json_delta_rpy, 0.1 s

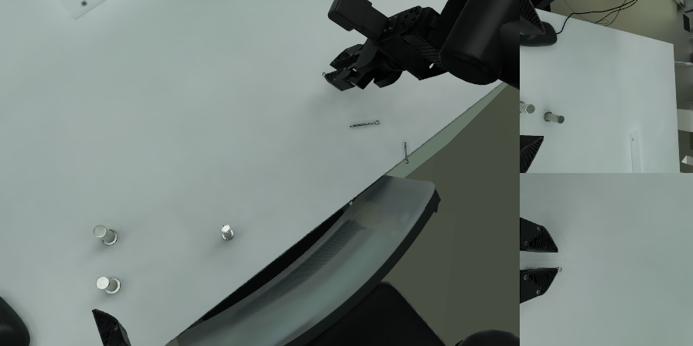R 482 -325 58, 41 22 -89, 46 -89 0, 20. L 379 241 230, 81 -8 -58, -12 -99 -3, 108. Camera 223 40 1002, 20 -15 -97, -61 -79 0

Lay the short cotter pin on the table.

{"right": {"position": {"x": -12.8, "y": -1.3, "z": 4.1}, "rotation": {"roll": 0.1, "pitch": 0.0, "yaw": 3.3}, "grip": 0.33}}
